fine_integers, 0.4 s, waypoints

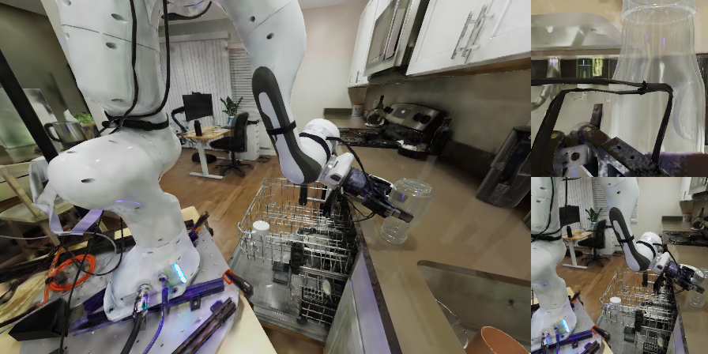R 512 -351 99, 36 -89 -28, 92 38 -1, 83. Camera 28 -415 357, 52 72 -45, 81 -59 0
51229,-35135,9867,10730,16121,-8133,8320

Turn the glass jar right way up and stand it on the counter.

51660,-35467,8945,10065,15082,-8601,8378
